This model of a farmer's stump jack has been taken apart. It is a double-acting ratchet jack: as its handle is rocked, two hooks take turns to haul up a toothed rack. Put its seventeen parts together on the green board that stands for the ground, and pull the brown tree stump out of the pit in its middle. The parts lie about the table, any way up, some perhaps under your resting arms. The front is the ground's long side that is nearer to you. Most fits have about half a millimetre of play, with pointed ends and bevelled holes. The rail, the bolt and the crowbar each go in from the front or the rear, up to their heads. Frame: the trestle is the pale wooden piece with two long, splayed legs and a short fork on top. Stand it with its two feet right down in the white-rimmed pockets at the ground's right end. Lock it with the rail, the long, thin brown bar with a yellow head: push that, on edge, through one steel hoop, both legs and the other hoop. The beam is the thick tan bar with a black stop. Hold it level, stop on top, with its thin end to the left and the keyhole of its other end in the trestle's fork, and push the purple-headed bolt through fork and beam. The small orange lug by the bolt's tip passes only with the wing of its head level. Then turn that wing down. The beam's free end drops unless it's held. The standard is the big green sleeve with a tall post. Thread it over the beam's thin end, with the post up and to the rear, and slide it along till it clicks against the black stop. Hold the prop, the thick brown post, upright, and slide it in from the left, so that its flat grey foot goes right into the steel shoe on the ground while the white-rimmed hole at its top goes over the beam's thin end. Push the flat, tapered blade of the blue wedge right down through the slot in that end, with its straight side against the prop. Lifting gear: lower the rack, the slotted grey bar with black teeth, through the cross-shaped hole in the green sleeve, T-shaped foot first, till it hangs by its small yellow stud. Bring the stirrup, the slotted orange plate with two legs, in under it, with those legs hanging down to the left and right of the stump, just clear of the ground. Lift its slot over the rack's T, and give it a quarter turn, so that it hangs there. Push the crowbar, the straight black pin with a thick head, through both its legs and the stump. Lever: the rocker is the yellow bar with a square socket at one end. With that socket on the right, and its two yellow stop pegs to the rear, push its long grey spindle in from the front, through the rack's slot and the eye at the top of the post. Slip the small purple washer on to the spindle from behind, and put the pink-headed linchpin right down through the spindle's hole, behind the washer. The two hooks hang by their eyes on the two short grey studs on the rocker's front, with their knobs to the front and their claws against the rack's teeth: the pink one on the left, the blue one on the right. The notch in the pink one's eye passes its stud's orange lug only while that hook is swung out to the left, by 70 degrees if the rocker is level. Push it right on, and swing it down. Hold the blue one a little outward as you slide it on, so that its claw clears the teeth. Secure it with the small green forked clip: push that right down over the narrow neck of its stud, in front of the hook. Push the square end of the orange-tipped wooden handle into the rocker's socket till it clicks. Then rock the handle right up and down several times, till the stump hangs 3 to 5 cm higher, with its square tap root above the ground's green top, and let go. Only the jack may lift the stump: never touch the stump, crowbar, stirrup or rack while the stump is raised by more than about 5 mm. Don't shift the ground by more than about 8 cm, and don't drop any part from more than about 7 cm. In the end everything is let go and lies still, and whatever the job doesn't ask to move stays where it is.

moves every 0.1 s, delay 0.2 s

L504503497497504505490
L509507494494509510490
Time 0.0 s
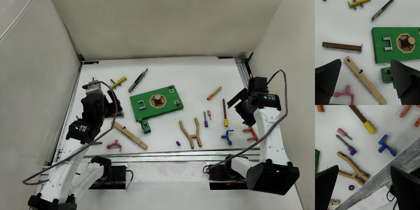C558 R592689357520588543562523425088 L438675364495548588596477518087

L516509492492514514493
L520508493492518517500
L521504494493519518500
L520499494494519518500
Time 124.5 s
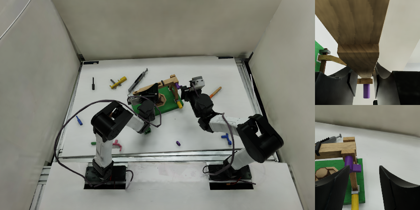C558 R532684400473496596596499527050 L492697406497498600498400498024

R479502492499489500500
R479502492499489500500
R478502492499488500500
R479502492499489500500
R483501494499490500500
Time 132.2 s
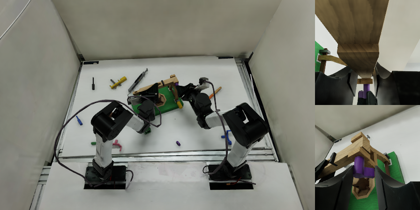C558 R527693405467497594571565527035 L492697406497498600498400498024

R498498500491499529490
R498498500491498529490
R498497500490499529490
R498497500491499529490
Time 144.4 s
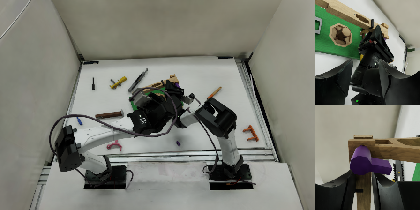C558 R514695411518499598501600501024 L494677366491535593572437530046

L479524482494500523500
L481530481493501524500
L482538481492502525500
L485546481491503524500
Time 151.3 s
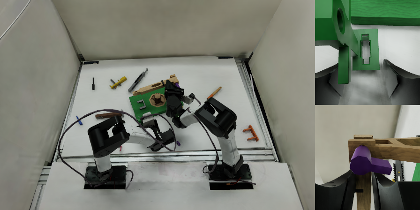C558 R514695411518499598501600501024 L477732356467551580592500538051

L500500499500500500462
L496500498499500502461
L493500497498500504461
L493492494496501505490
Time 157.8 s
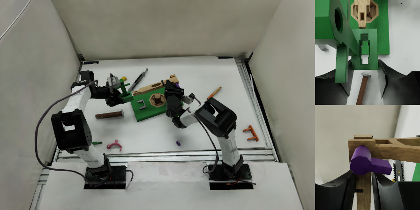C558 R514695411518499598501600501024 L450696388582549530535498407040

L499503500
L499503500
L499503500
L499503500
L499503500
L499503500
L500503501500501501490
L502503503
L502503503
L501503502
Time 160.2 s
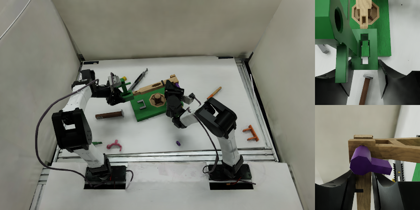C558 R514695411518499598501600501024 L451696389582549529534499406040

L503502502
L501502501
hold
hold
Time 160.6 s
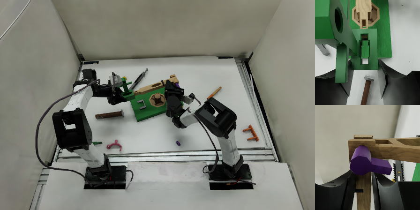C558 R514695411518499598501600501024 L452696389582549529533500406040

hold
hold
hold
hold
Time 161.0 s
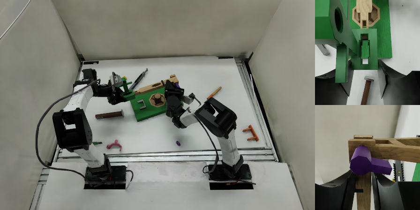C558 R514695411518499598501600501024 L452696390582549529534500406040

L500502499
L500502498
L500502498
L500501498
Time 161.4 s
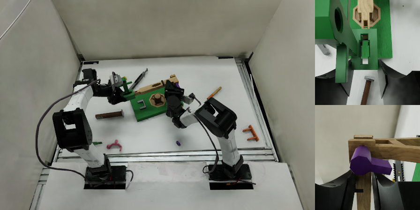C558 R514695411518499598501600501024 L452696390582549530535499406040

L500501498
L500501498
L505501502
L509500505
L509500506
L509500507
L507500507
L507500507
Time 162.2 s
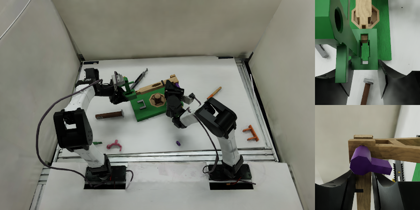C558 R514695411518499598501600501024 L455696390582549529534498406040

L509500506
L509501505
L509501504500500499490
L506501503
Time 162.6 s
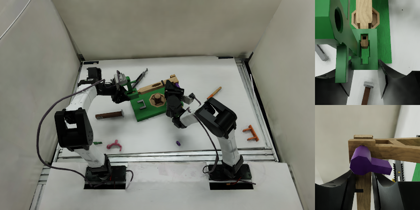C558 R514695411518499598501600501024 L458696391582549529534498406040

L503501503
L501501503
L500501503
L500501503
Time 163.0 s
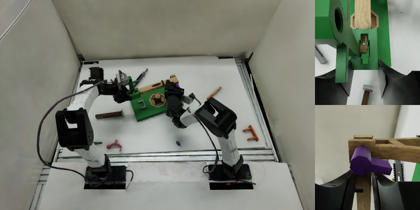C558 R514695411518499598501600501024 L459696392582549528534498406040

L500501503
L500501502
hold
hold
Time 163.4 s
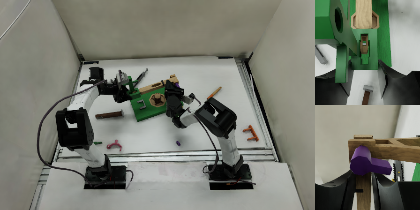C558 R514695411518499598501600501024 L459696392582549529534498406040

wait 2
L502501500
L503501501
L504501502
L504501502
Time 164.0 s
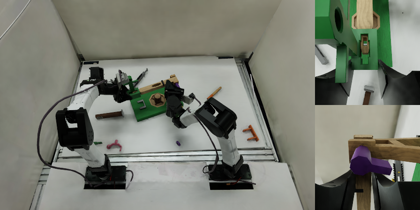C558 R514695411518499598501600501024 L460696392583549529534498406040

L503501502
L504501502
L504501503
L505501503
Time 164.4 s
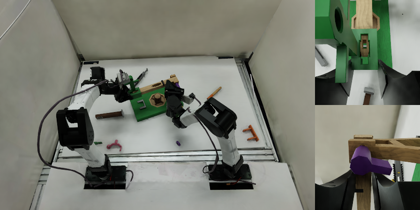C558 R514695412518499598502600501024 L461696393583549529534498406040

L506501502
L506500502
L507500502
L507500502
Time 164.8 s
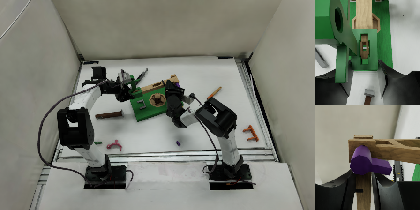C558 R514695412519499598502600501024 L462696394583548529534499406040

L508501502
L507501501
L506501500
L503501500
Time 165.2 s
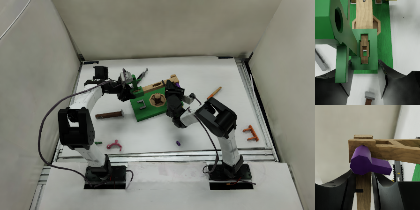C558 R514695412519499598502600501024 L464696395582549529534499406040

L502501499
hold
hold
hold
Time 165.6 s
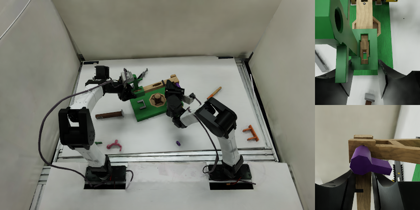C558 R514695412519499598501600501024 L465696395582549529534499406040

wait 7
L504501502
L508500504
L511499506
L513498507
L515497508
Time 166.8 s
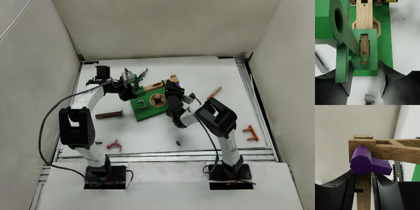C558 R515695412519499598502600501024 L466696395582549529534499406040

R498500499 L518497509
R496500498 L522497509
R496500498 L524496509501501500490
R496500498 L522494508501501499490
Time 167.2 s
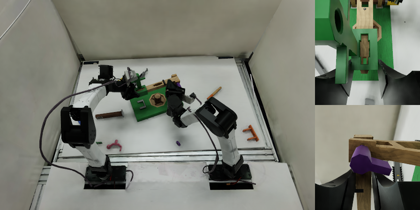C558 R516695412520499598502600501024 L471697397582549529534499406040

R496499499 L520493508
R497499499 L519492508501501498490
R497499499 L518492507
R497500499 L518493508
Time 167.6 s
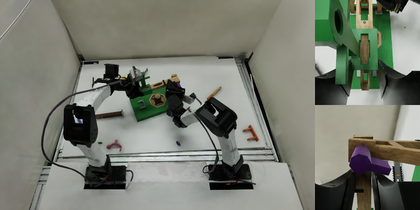C558 R516696412520499598502600501024 L475696399582549529534499406040

R497500499 L519495509500500500490
R497499499 L522496510
R497499499 L524496511
R497500499 L524496511
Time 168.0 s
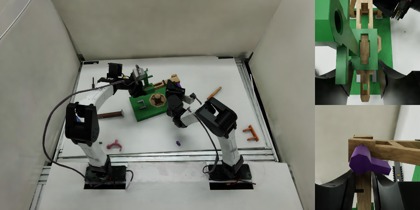C558 R516696412520499598501600501024 L480696400582549529534498406040

R497499499 L523496510
R497499499 L519496509
R498499499 L516496507
R498499500 L514496506
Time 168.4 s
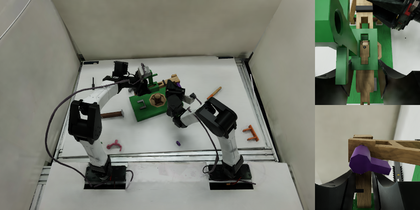C558 R515696412520499598501600501024 L486696403582549529534499406040

L514496506501501499490
L512496505
L513495505502502499490
L513494504502502499490
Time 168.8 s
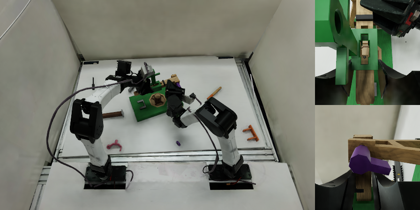C558 R515696412519499598501600501024 L488696403582549529534499406040

L512494504502502499490
L510494503502502499490
L508495502501502498490
L507495502501502498490
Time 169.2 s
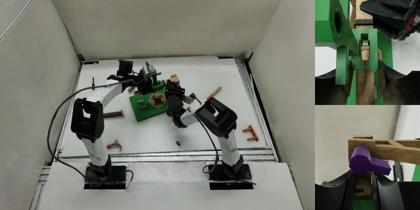C558 R515696412519499598501600501024 L490696404582549529534499406040

L507495502502502498490
L507495502502502499490
L507495502502502499490
L507495502502502499490
L506495502
R498500499 L505495501
L502495500
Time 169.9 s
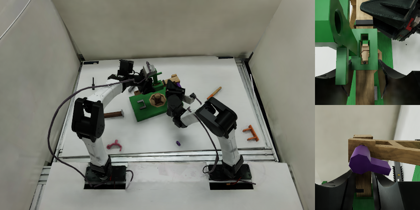C558 R515696412520499598501600501024 L491696405582549528533499406040

L501495499
L501495499
L501496499
L501496499
L501496499
L501496499
L501496499
L500496500
L500496500
L501496499
R498500499 L503496500
R497500499 L506497501
R496500499 L508495501502502498490
R495500499 L509494501503502498490
R496499499 L509494501503502498490
R496500499 L510493501503503498490
R496500499 L509494501503502498490
R496500499 L508495501502502499490
R497500499 L505497501501501499490
R498500500 L503498502
L500499503500500500490
R499499500 L500500503
L500500503
L500500502
L500499503
L500500502
L500499503
L500499502
L500500502
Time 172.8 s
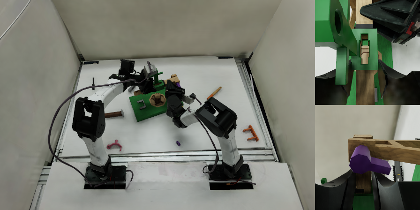C558 R515695412520499598501600501024 L491696405582549528533499406040

L500500502
L500500502
L500500502
L500500502
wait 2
L500501501500500500523
L499502500499500501523
L499503498498500501522
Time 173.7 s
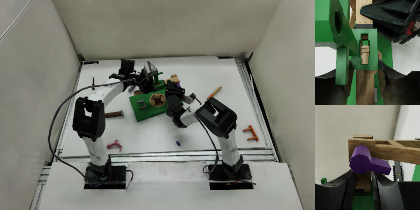C558 R515695412520499598501600501024 L491696405582550528533499406040

R508500504501503500490 L492510497496498504500
R508500504 L480512497494495506500
R508500504 L474507496494494506500
R507500503 L469502492493494506500
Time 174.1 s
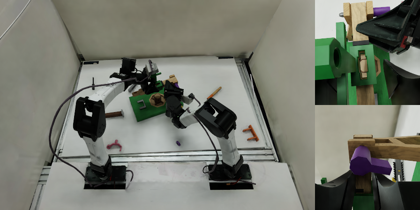C558 R513695411517499599501600501024 L495692404586545525527500404062

R507500503 L467497489493494506500
R507500503 L459488490491491506500
R507500503 L453479490490488506500
R506500503 L452484490486483506500
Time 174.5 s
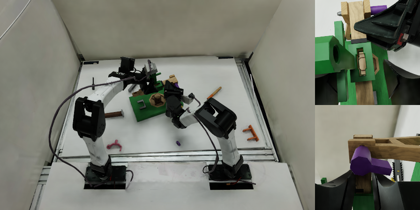C558 R513695411517499599503600501024 L493690403586546522526498403062

R506500503 L454495488480479506500
R505500502 L456510485474477506500
R504500501 L457518486470474506500
R503500501 L455520488468472507500
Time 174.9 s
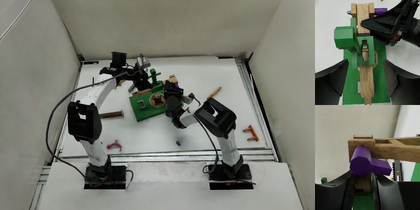C558 R513695411517498599503600502024 L486682402585546526533492406062

R503500501 L454519489469470508500
R503500501 L454517489469469508500
R503500501 L453517489469469508500
R503500501 L453516488470468508500
